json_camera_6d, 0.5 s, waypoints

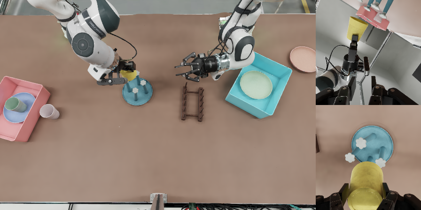R -156 -168 902, 20 3 98, -98 5 20, 62. L 91 -153 840, -97 21 -13, 19 97 17, 28. Camera 1032, -2 -34 -94
{"right": {"position": [-0.156, -0.168, 0.902], "rotation": [0.039, 0.998, -0.040, -0.979, 0.046, 0.197], "gripper": 0.062}, "left": {"position": [0.091, -0.153, 0.840], "rotation": [-0.158, -0.139, 0.978, 0.189, 0.968, 0.168], "gripper": 0.028}}

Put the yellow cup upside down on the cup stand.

{"right": {"position": [-0.175, -0.166, 0.917], "rotation": [0.011, 0.990, -0.139, -0.998, 0.019, 0.054], "gripper": 0.022}, "left": {"position": [0.089, -0.150, 0.841], "rotation": [-0.160, -0.141, 0.977, 0.187, 0.967, 0.170], "gripper": 0.028}}
